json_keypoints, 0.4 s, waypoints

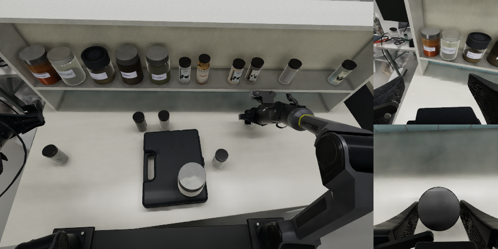R 419 -336 60, 49 0 -87, -1 -100 0, 60. L 297 374 309, 88 22 -42, 24 -97 0, 99. Camera 14 -21 694, 51 -5 -86, -5 -100 3
{"right": {"points": [360.5, -335.2, 164.4, 419.9, -295.6, 60.0, 418.8, -375.6, 59.6]}, "left": {"points": [191.6, 347.2, 359.2, 312.0, 315.8, 309.4, 283.0, 431.4, 308.8]}}

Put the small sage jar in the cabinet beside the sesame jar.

{"right": {"points": [306.0, -331.7, 217.4, 374.9, -291.8, 119.1, 371.5, -372.1, 117.0]}, "left": {"points": [191.7, 347.1, 359.1, 312.0, 315.9, 309.2, 282.8, 431.6, 308.8]}}
